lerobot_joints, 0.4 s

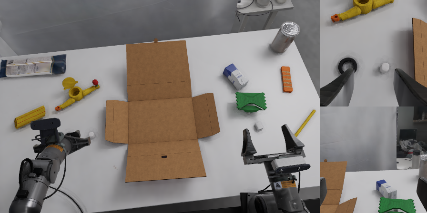R joints 15 -1 -1 4 6 -2, 188 -299 233, 100 0 4, 0 -100 -6, 105. L joints -5 59 -33 5 27 -11, 281 280 151, 66 -1 -75, 1 -100 2, 43. Camera -2 3 875, 43 -3 -90, -12 -99 -3
{"right_j1.pos": 14.6, "right_j2.pos": -0.8, "right_j3.pos": -0.6, "right_j4.pos": 4.2, "right_j5.pos": 6.1, "right_j6.pos": -1.9, "right_grip.pos": 100, "left_j1.pos": -5.3, "left_j2.pos": 59.5, "left_j3.pos": -33.4, "left_j4.pos": 5.2, "left_j5.pos": 26.7, "left_j6.pos": -11.2, "left_grip.pos": 41}

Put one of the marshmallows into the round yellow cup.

{"right_j1.pos": 14.6, "right_j2.pos": -0.8, "right_j3.pos": -0.6, "right_j4.pos": 4.2, "right_j5.pos": 6.1, "right_j6.pos": -1.9, "right_grip.pos": 100, "left_j1.pos": -9.0, "left_j2.pos": 77.3, "left_j3.pos": -41.7, "left_j4.pos": 4.9, "left_j5.pos": 31.7, "left_j6.pos": -14.4, "left_grip.pos": 40}
